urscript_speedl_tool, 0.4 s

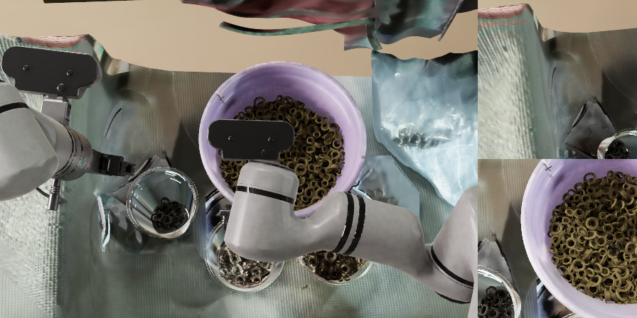R 24 909 199, 0 98 18, 100 0 -1, 15. L -185 811 244, 3 98 20, 99 0 -13, 64. Camera 1063, 0 95 30, 100 0 0

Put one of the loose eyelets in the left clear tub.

speedl(in_tool([-0.074, -0.019, 0.114, -0.01, -0.06, 0.01]), a=5) # right
rq_move(217) # right
speedl(in_tool([-0.001, 0.000, 0.000, 0.00, 0.00, 0.00]), a=5) # left
rq_move(0) # left
